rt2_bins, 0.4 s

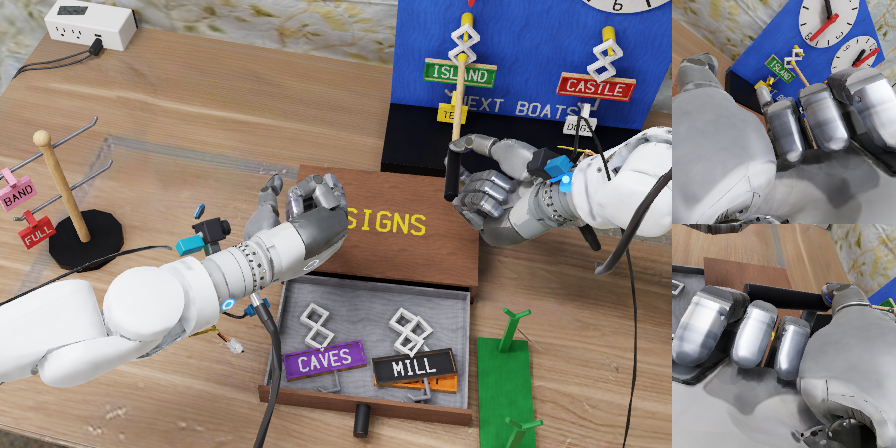R 690 -30 182, 47 88 0, 15 -8 98, 12, tips -38 -150 230, -39 -171 232, -15 -140 134, 6 -140 130, 26 -146 123. L 622 145 169, 97 25 0, 25 -97 0, 49, tips -46 142 226, -46 202 227, -16 156 126, 5 157 121, 24 162 112. Camera 36 -18 883, 59 12 -80, 20 -98 0

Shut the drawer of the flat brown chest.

0 128 128 121 128 128 128 255 128 128 128 128 128 128 128 128 128 128 128 128 128 128 128 128 128 128 128 128 128 114 128 128 128 128 128 128 128 128 128 128 128 128 128 128 128
